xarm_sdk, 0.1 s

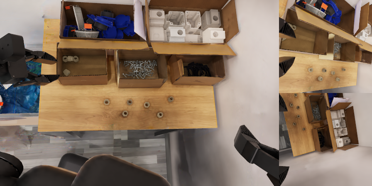R 269 -224 438, 55 10 -83, 16 -99 -1, 94. L 317 251 160, 39 -60 -69, -86 -51 -4, 38. Camera 143 50 865, 26 -7 -96, 30 -94 15
right.set_servo_cartesian([268.8, -223.9, 437.7, -179.4, -34.1, 8.8])
right.set_gripper_position(850)
left.set_servo_cartesian([316.8, 251.1, 160.4, -176.6, -46.0, -61.7])
left.set_gripper_position(339)

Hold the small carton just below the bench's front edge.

left.set_servo_cartesian([317.6, 241.2, 153.7, -178.0, -43.7, -64.2])
